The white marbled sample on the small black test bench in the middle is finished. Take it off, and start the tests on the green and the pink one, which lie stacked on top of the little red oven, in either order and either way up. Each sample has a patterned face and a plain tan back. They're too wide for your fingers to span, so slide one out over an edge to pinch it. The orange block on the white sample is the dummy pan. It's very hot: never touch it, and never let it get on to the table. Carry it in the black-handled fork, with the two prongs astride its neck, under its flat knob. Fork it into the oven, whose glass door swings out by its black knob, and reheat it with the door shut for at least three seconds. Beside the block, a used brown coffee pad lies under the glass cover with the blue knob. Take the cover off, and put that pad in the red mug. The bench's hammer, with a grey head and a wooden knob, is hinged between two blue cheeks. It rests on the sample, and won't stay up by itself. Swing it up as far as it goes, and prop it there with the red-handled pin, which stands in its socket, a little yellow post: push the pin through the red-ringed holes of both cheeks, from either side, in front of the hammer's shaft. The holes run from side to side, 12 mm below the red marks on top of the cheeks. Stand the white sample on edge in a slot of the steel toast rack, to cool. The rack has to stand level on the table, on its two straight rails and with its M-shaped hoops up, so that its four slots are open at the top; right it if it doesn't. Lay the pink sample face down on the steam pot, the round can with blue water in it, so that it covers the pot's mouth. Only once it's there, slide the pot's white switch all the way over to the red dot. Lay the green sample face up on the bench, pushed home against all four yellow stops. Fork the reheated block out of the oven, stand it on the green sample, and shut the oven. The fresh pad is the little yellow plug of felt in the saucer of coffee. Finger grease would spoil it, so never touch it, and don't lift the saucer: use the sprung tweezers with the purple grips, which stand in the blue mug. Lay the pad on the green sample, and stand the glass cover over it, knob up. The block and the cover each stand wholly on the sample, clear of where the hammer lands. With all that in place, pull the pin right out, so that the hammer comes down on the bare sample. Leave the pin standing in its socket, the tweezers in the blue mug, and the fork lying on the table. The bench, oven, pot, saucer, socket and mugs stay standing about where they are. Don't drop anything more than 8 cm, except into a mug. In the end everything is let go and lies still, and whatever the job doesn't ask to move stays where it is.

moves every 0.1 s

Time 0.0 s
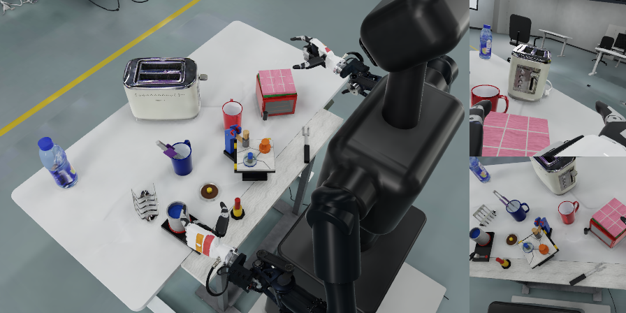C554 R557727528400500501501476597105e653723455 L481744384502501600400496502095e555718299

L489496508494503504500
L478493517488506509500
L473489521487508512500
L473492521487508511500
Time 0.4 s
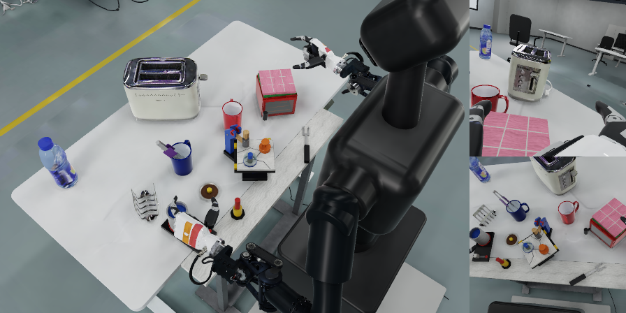C554 R557727528400500501501476597105e653723455 L474743390509517598402487511095e545719300

L475495519486508511500
L476496518486508511500
L476497517486508511500
L477496517487508511500
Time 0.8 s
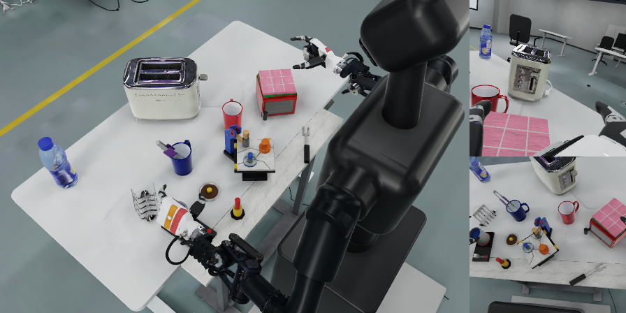C554 R557727528400500501501476597105e653723455 L465743397516539591406477527095e531717302

L478496516487508511500
L479498515486508511500
L479498513486507511500
L480497513487507511500
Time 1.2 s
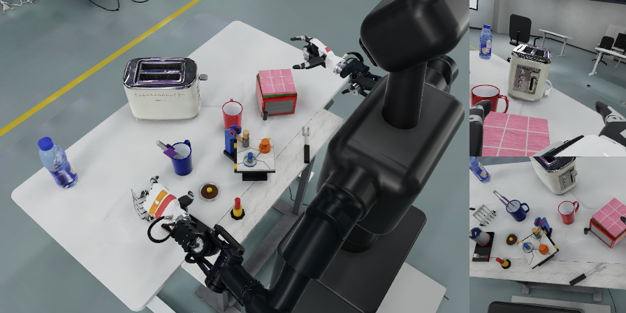C554 R557727528400500501501476597105e653723455 L458744403519559578414471542095e520714307

L482498512487507511500
L482498511487507511500
L483498510486507511500
L484498510486507511500
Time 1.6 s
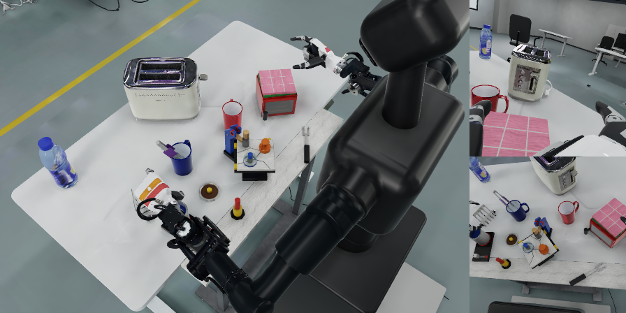C554 R557727528400500501501476597105e653723455 L452746407516577562424469558095e511710312

L485499510487508511500
L486499509487508511500
L487499508487507510500
L488499507487507510500
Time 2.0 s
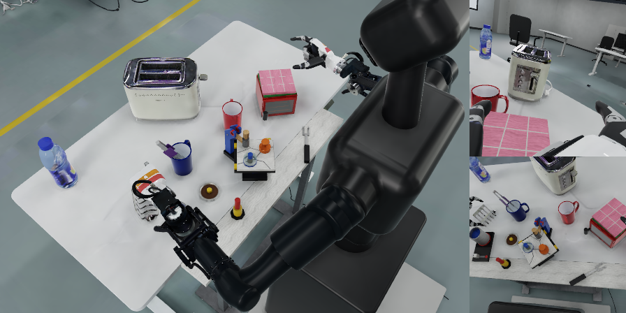C554 R557727528400500501501476597105e653723455 L448748411510590543436472572095e504706317

L489500507487507511500
L490500506487507511500
L492501505487507510500
L493502505487507510500
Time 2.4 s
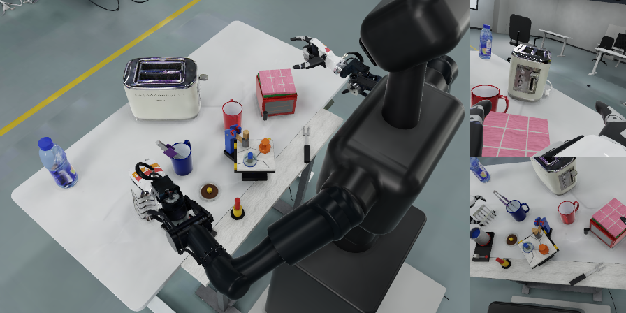C554 R557727528400500501501476597105e653723455 L445750412500597523448480583095e500703322

L495503504487508510500
L496503504488508510500
L497504503488507510500
L499506502488507509500
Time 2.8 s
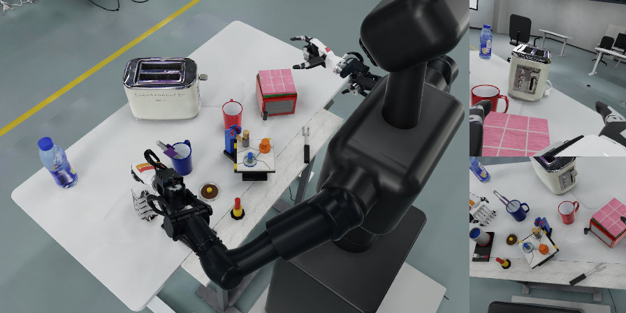C554 R557727528400500501501476597105e653723455 L444753413487599505460490591095e497700325

L500503502493504506500e492487506
L500502502496503504500e493487504
L496497500496503505500
L497500500495502504500
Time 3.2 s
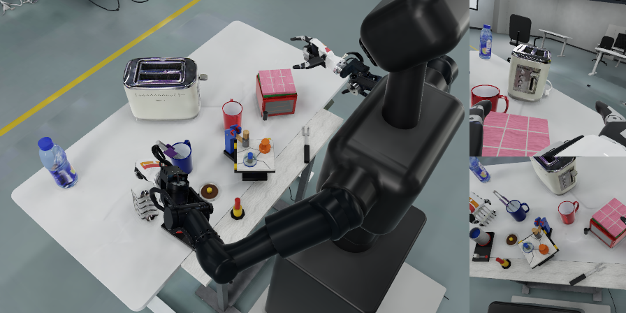C554 R557727528400500501501476597105e653723455 L444755413481598497466496594095e494697327

L499505499495502504500
L500505500495503504500
L501504500496502503500e494488505
Le495489503
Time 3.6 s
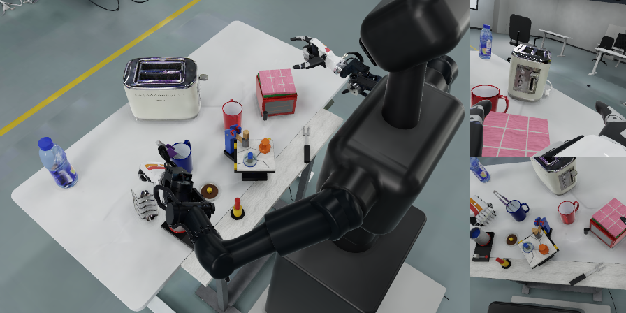C554 R557727528400500501501476597105e653723455 L445759412477597491468501595095e493695329

L495491503
L498496502
hold
hold
L498508499
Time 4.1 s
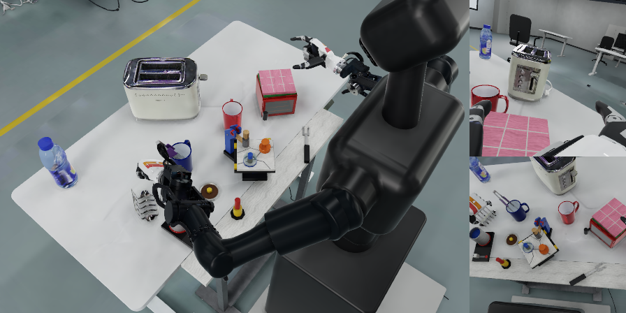C554 R557727528400500501501476597105e653723455 L444757413475597492468500595095e493694329

L496515498
L497519498
L498516499
L498513500e498497508
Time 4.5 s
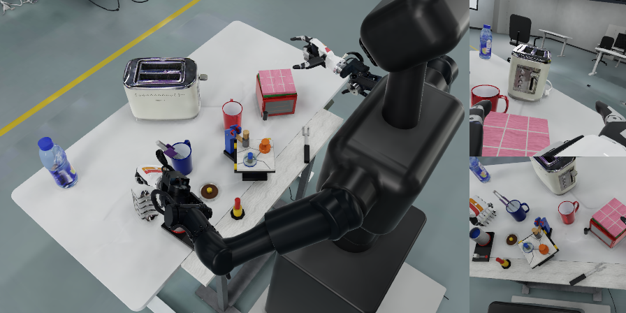C554 R557727528400500501501476597105e653723455 L443764411476597491468501595095e493696331

L499508500e496494506
L495499503
L497503501
L499507500
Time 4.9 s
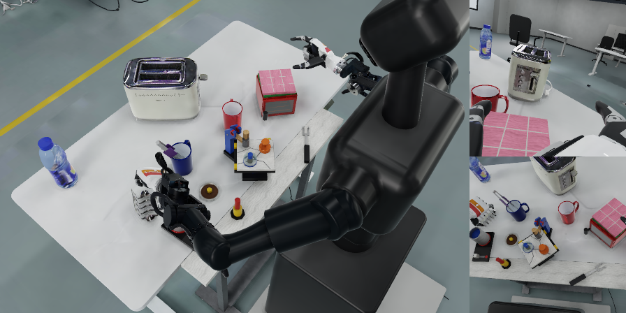C554 R557727528400500501501476597105e653723455 L441766412475597492468500595095e493695333

L500507500
L500507500
L499507500e498497505
L500505500e497495505
